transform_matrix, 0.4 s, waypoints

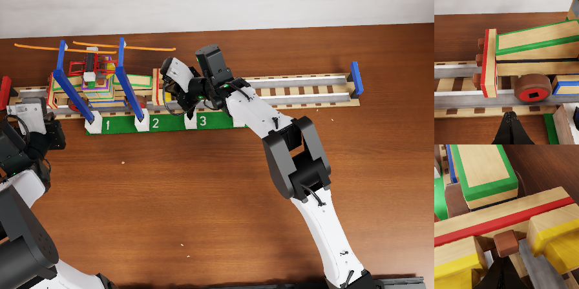R 531 139 50, 26 82 -51, 95 -32 -3, 0. L 440 417 102, 88 -1 -47, 0 -100 1, 0. Camera 29 22 899, 37 -1 -93, -4 -100 0
right matrix: 0.194 0.946 0.261 0.531 0.477 -0.324 0.817 0.139 0.857 -0.035 -0.514 0.050; gripper: 0.000
left matrix: 0.471 -0.003 0.882 0.440 0.003 -1.000 -0.006 0.417 0.882 0.006 -0.471 0.102; gripper: 0.000

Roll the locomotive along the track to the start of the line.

right matrix: 0.174 0.940 0.292 0.538 0.467 -0.340 0.816 0.145 0.867 -0.005 -0.499 0.062
left matrix: 0.470 -0.004 0.883 0.440 0.003 -1.000 -0.006 0.417 0.883 0.005 -0.470 0.102
